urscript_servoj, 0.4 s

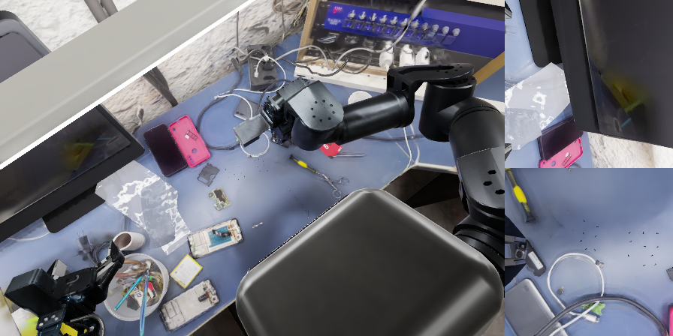R joints -40 -47 71 -121 36 72 86, 366 -204 103, 0 -1 -100, 100 -7 0, 16. L joints 24 15 27 -153 6 74 -37, 360 318 222, 79 -24 -57, -28 -96 2, 107. Camera 162 33 853, 22 -15 -96, -58 -82 0
servoj([-0.7034, -0.8157, 1.2448, -2.1133, 0.6228, 1.2617, 1.5058]) # right
rq_move(217) # right
servoj([0.4179, 0.2680, 0.4735, -2.6686, 0.1134, 1.2895, -0.6529]) # left
rq_move(0) # left

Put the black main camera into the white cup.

servoj([-0.6227, -0.9771, 1.1394, -2.2149, 0.5494, 1.1905, 1.4610]) # right
rq_move(255) # right
